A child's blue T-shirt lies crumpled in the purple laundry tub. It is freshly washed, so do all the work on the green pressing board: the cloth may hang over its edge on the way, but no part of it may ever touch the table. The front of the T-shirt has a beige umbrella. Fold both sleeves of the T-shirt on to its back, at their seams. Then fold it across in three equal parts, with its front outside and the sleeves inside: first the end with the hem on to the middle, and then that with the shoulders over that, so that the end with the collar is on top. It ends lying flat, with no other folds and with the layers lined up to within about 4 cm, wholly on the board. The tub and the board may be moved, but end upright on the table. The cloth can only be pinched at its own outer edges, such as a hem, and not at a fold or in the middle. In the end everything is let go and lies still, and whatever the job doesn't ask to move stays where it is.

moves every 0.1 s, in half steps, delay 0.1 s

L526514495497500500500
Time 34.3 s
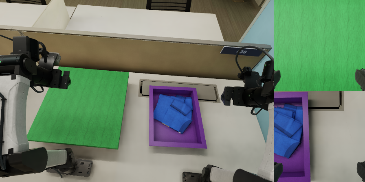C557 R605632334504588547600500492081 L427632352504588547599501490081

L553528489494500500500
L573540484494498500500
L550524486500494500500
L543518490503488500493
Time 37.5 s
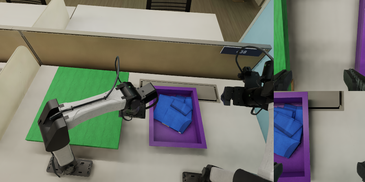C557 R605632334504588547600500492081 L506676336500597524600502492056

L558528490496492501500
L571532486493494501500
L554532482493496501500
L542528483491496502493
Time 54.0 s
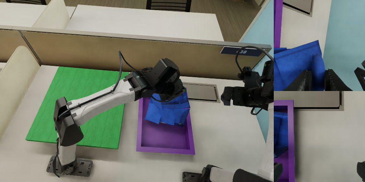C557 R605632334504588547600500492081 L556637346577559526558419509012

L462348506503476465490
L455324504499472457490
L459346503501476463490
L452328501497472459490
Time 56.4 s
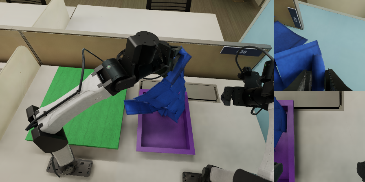C557 R605632334504588547600500492081 L541590355576518563500404528012

L429358494520482454490
L434368493519486458490
L422350496522480453490
L427362494520482457490
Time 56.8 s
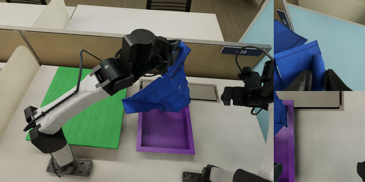C557 R605632334504588547600500492081 L539584356573511567491403525012

L431370490520486460490
L420348493522482450490
L423354490522484453490
L425362487520486457490
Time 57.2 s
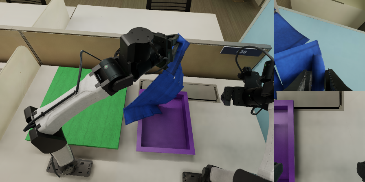C557 R605632334504588547600500492081 L538580358570504572484404521012

L429374482517490462490
L417350487522484453490
L418352485520484454490
L421356483522486456490
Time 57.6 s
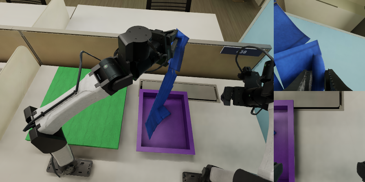C557 R605632334504588547600500492081 L536576360567499574478404518012

L430376480519490461490
L423366487522484456490
L424372486519486458490
L413352491523480449490
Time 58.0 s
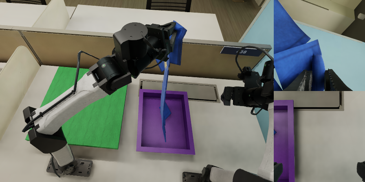C557 R605632334504588547600500492081 L534570360563492577471405514012

L420364490522484453490
L415372494523490463490
L417386498522496474490
L422400496522504485490
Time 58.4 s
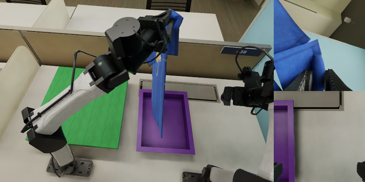C557 R605632334504588547600500492081 L529563362558484580463408509012

L434416487521510494490
L449432477520516504490
L454440471520518506490
L456434464520516501490
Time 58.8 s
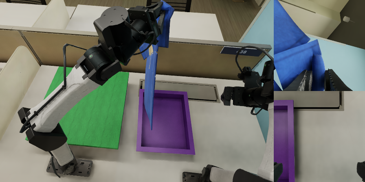C557 R605632334504588547600500492081 L523561367561485578468406507012

L459430462519512494490
L461426457517508489490
L458420457519506485490
L455416460519504482490
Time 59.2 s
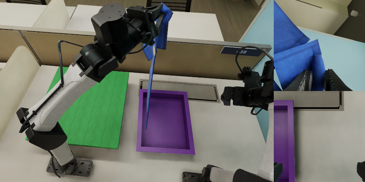C557 R605632334504588547600500492081 L524563367565488575473404509012

L453414461519502482490
L453416461519500482490
L457424466516500482490
L470446476512500486490
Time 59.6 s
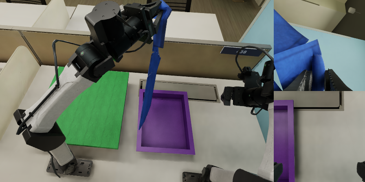C557 R605632334504588547600500492081 L520555364565481573468405504012

L488476492505500493490
L507508507
L519528515494500505490
L521532516494500508490
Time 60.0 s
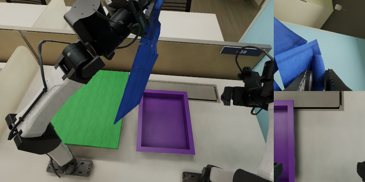C557 R605632334504588547600500492081 L516548361564473572462407499012

L521532516494500508490
L519530515494500508490
L517526512494500505490
L510518507496500504490
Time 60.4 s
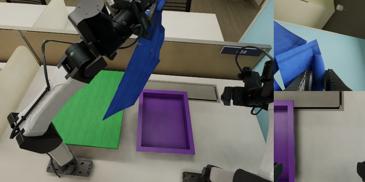C557 R605632334504588547600500492081 L518551362564476573464407500012

L503510503
hold
hold
L497498497
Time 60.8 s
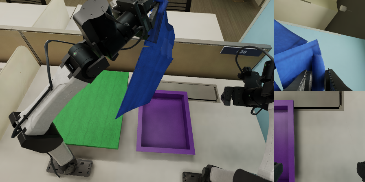C557 R605632334504588547600500492081 L519552363564477573465406501012

L497496497
L497496497
L497496497
L497496497
